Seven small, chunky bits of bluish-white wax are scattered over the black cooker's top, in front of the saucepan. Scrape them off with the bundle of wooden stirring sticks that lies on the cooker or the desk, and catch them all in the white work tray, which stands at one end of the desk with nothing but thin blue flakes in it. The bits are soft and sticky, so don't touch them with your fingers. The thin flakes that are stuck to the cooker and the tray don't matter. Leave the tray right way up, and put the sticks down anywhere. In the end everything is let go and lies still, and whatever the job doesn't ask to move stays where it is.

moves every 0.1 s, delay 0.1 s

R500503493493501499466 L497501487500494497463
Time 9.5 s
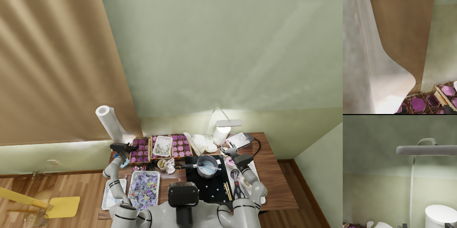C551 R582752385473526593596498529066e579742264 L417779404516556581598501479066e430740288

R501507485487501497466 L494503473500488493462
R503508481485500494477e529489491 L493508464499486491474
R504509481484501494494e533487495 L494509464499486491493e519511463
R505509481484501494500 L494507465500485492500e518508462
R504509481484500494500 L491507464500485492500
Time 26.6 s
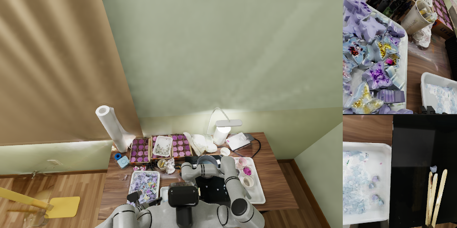C551 R536793301525591466597478511001e567715329 L471807315552572546580440503006e397713249

R535500512500499500499
R535500512500499500499
R535500512501499499499
R535500512501499499499
R535499512500499500499
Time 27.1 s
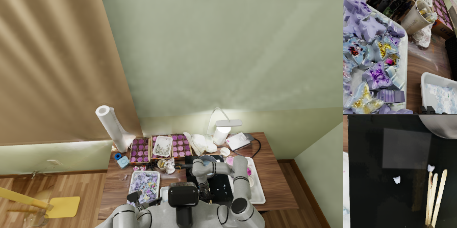C551 R552794307526591467596477515001e581712327 L471807315552572546580440503006e397713249

R535499512500499500499
R521500507
R518500506501500499499
R520501506
R523501507500499499499
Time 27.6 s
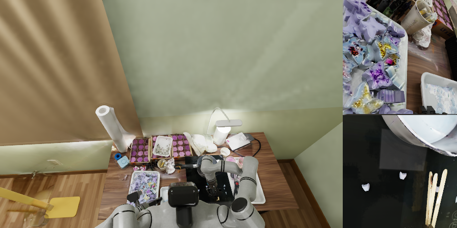C551 R564794311527591468596477517001e591709325 L471807315552572546580440503006e397713249

R513500504
R510502504
R510504504
R511504504
R509503503501500500499
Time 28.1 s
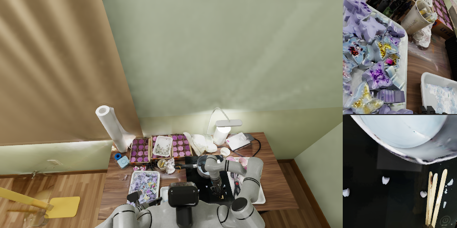C551 R570795313528591468596477518001e595707323 L471807315552572546580440503006e397713249

R508502502e506503494
R508502502
R507503502
R506503502
R505501502
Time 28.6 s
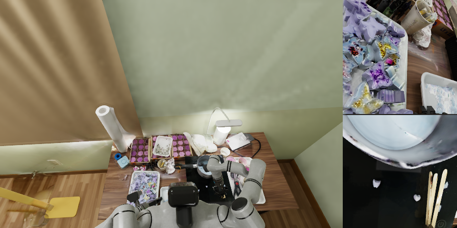C551 R573796314527591469596477518001e597708321 L471807315552572546580440503006e397713249

R503500501
hold
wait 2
R500505500499499500499
R500510500
R495509499
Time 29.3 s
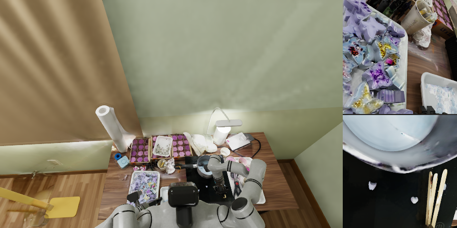C551 R574798314528591468596477519001e597708321 L471807315552572546580440503006e397713249

R492506498
R486502498
R483500498
R475500496
R469500495
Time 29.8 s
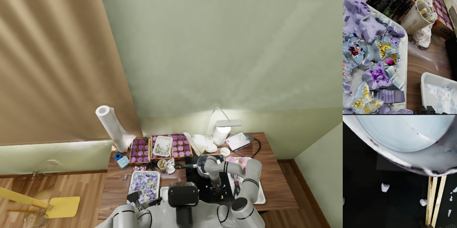C551 R568800313528591468596477518001e591711323 L471807315552572546580440503006e397713249

R465500494
R465500494
R465500494
R465499494
R465499494
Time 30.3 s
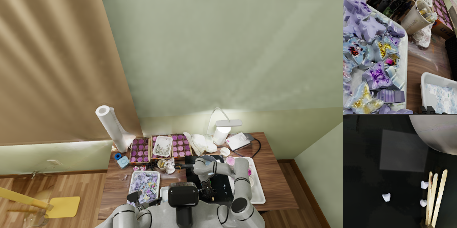C551 R551800310528591468596477518001e578715326 L471807315552572546580440503006e397713249

R465500494e469510501
R465500493e468509500
R466500493
R466499494
R465499493
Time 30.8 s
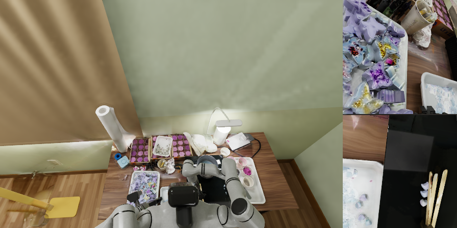C551 R535800308528591468596477518001e563718327 L471807315552572546580440503006e397713249

R465499493
R465499493
R466499493
R466500493e465489499
R479493495e479486504
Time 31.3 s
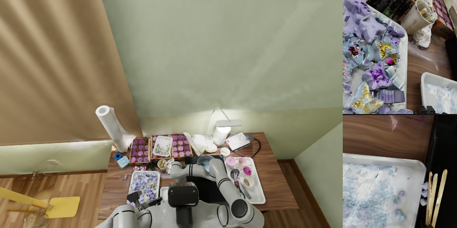C551 R518800305528590468596477518001e550717327 L471807315552572546580440503006e397713249

R492486498
R511485502500500502499
R523486503499501504499
R531491505499502506499
R532496504499502508499e555496506
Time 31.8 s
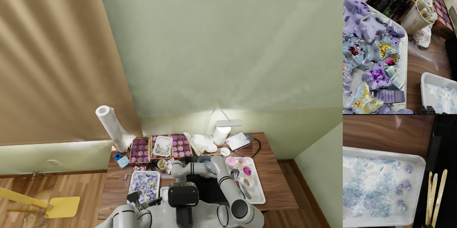C551 R523794305522592467597483519001e557713329 L471807315552572546580440503006e397713249

R533499504499502508499e556497500
R534500504498502508499
R533501504498502508499
R533500503499502507499
R530500503499502507499
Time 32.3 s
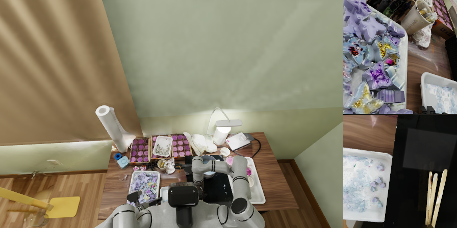C551 R538794307508593464598499518001e582713327 L471807315552572546580440503006e397713249

R526501502499502506499
R521501502499502505499
R511500500499501503499
R509502501
R508503500
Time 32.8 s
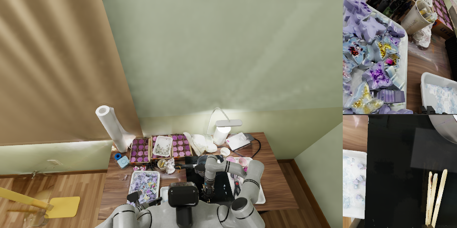C551 R547794307501593463598506517001e595711321 L471807315552572546580440503006e397713249

R509503501
R508503501
R508503501
R508503501
R507503501
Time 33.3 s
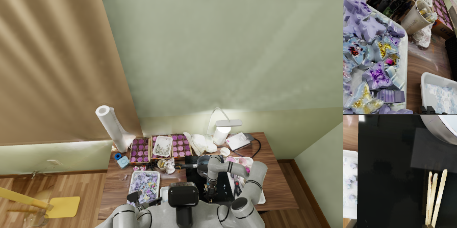C551 R551796308500593462598506517001e598710319 L471807315552572546580440503006e397713249

R505503501
R503501500
hold
hold
hold
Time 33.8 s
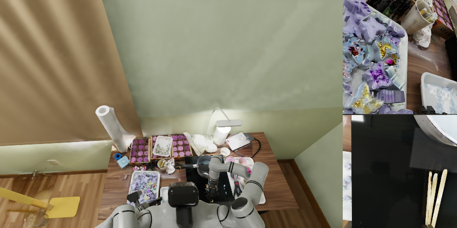C551 R552796308501593463598506517001e599711318 L471807315552572546580440503006e396711249

hold
R500502500 L490499500
R500505500 L481498500
R500506500 L479487499
R499506499 L484475499
R499505500 L484472500501499500496
R499504500 L479476498500497500496
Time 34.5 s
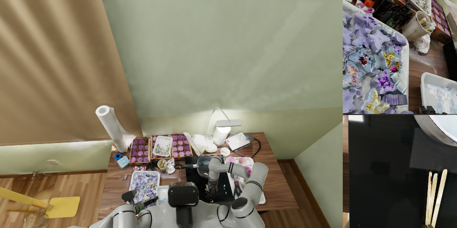C551 R553799308501593463598506517001e599711318 L463798315552571546580440503006e392702248

R499502500 L474485496499490500496
L470492496500483500496
L467499492499480500496
L467499494499481499496
L466499495500483500496
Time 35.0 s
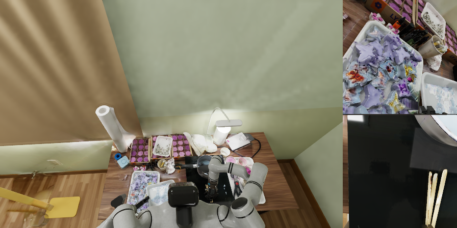C551 R552799308501593463598506517001e599712318 L447794314539572558576440523006e396694236

L465500494500483500496
L469500493499482499496
L473500494499482499496
L476500495500482499496
L477500495500481499496
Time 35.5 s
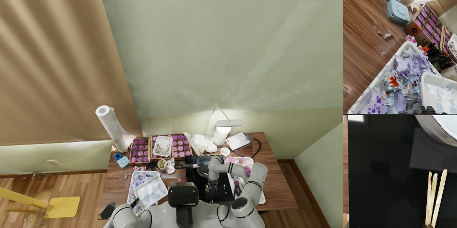C551 R552799308501593463598506517001e599712318 L432794311520572567566440545006e407692223

L475501495500480500496
L474500495500480500496
L474500494500480499496
L473500494500480499496
L473500494500480499496
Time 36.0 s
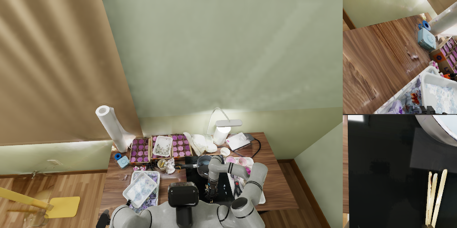C551 R552799308501593462598506517001e599712318 L417794308496572569548441565006e424696213

L473500495501480499496
L473500495501480499496
L473500495500480499496
L473499495500481499496
L473500495501481499496
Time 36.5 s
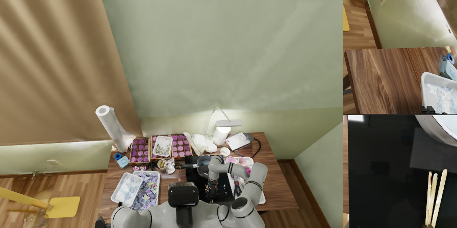C551 R552799308501593463598506517001e599712318 L403794305473572564523440577006e444705212

L476501496501480500496e551532516
L479502497501480500496e553535523
L481507498501483499496
L481512497501487499496
L487521499501492499496
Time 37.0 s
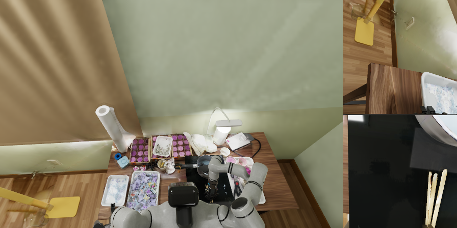C551 R552799308501593463598506517001e599712318 L391797302455572553499440580006e461717219

L492525501501496500496
L496519502e490507504
L497515503e490505502
L498514502
L499513501
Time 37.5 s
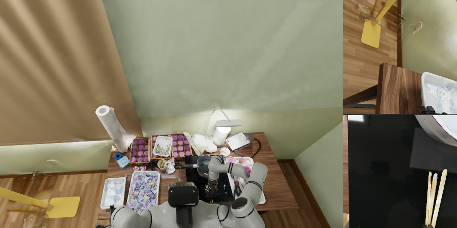C551 R552799308501593463598506517001e599712318 L389807301454572552496440580006e460723223

L498510502500499500496
L499509502
L500507502
L500506501
L499506502
